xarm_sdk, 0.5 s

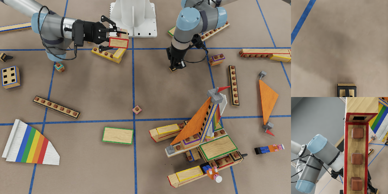R 329 -44 232, 8 98 -16, 65 -17 -74, 32. L 338 194 31, 0 0 -100, 88 47 0, 6. Camera 851 -9 816, -41 6 -91, 5 100 5
right.set_servo_cartesian([328.7, -44.1, 231.7, -102.1, -40.9, 3.2])
right.set_gripper_position(315)
left.set_servo_cartesian([338.4, 194.0, 31.1, 180.0, -0.1, 117.8])
left.set_gripper_position(61)

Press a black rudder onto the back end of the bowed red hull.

right.set_servo_cartesian([376.5, -10.5, 187.5, -102.7, 0.2, -31.6])
right.set_gripper_position(3)
left.set_servo_cartesian([335.9, 194.4, 66.7, 181.7, 1.6, 121.4])
left.set_gripper_position(0)
